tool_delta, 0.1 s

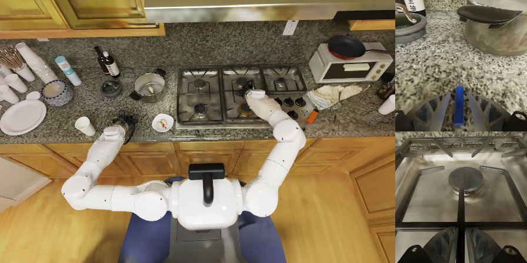R 289 1052 891, -3 65 76, 100 2 2, 9. L -439 1058 717, 1 55 83, 100 -1 0, 22. Camera 1092, -1 87 49, 100 2 0

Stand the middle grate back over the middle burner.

R530505497498508501491 L500500500500500500499
